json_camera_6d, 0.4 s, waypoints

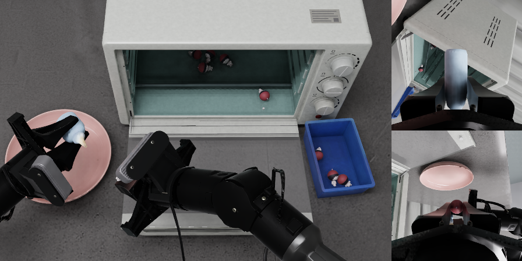R -102 78 778, -72 -2 69, -50 72 -49, 19. L -198 -1 828, 61 -62 49, -31 -76 -57, 25. Camera 894, 1 -48 -87
{"right": {"position": [-0.102, 0.078, 0.778], "rotation": [0.488, 0.697, 0.526, -0.496, 0.717, -0.491], "gripper": 0.019}, "left": {"position": [-0.198, -0.001, 0.828], "rotation": [-0.729, -0.194, 0.657, -0.314, -0.757, -0.572], "gripper": 0.025}}

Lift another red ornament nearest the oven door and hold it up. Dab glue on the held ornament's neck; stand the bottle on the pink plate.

{"right": {"position": [-0.077, 0.066, 0.719], "rotation": [0.552, 0.495, 0.671, -0.210, 0.861, -0.462], "gripper": 0.012}, "left": {"position": [-0.238, -0.005, 0.863], "rotation": [-0.351, 0.511, 0.785, -0.781, -0.622, 0.056], "gripper": 0.020}}
